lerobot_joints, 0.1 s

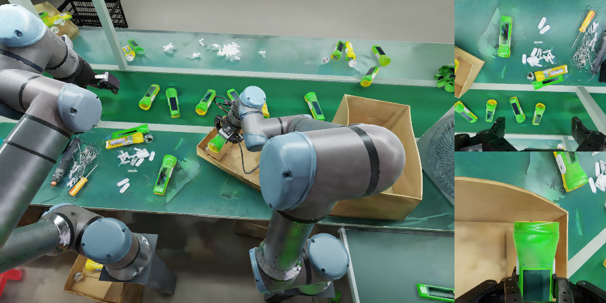R joints 103 -80 123 -148 -74 47, 468 16 108, 19 33 -93, 47 79 38, 40. L joints 73 -126 112 -102 -82 -16, 372 370 420, 46 1 -89, -3 100 0, 88. Camera -176 -35 936, 57 3 -82, 7 -100 1
{"right_j1.pos": 102.7, "right_j2.pos": -80.0, "right_j3.pos": 122.5, "right_j4.pos": -148.0, "right_j5.pos": -73.7, "right_j6.pos": 46.6, "right_grip.pos": 46, "left_j1.pos": 72.9, "left_j2.pos": -125.7, "left_j3.pos": 111.8, "left_j4.pos": -101.6, "left_j5.pos": -81.8, "left_j6.pos": -16.0, "left_grip.pos": 100}

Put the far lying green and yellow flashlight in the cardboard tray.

{"right_j1.pos": 103.4, "right_j2.pos": -76.9, "right_j3.pos": 122.8, "right_j4.pos": -151.6, "right_j5.pos": -74.0, "right_j6.pos": 47.7, "right_grip.pos": 0, "left_j1.pos": 72.9, "left_j2.pos": -125.7, "left_j3.pos": 111.8, "left_j4.pos": -101.6, "left_j5.pos": -81.8, "left_j6.pos": -16.0, "left_grip.pos": 100}
